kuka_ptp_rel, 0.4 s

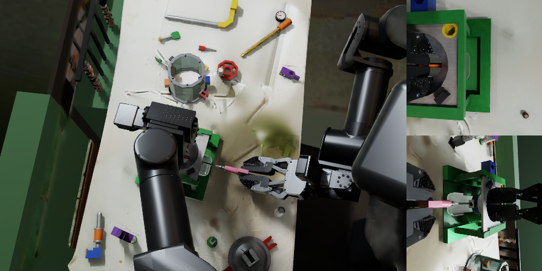R joints 167 -142 -88 -120 -34 -8 -86, 260 -47 60, 89 0 -45, 0 -100 -1, 10. L joints -80 9 -99 -71 163 25 73, 427 -50 81, -3 0 -100, 0 -100 0, 3. Camera 304 198 1105, 8 -29 -96, -97 -26 0

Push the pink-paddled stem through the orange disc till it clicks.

R: GRIP(0.0)
L: PTP_REL {A1 0.15, A2 -0.05, A3 -0.10, A4 0.16, A5 -0.17, A6 -0.01, A7 -0.20}
L: GRIP(0.0)
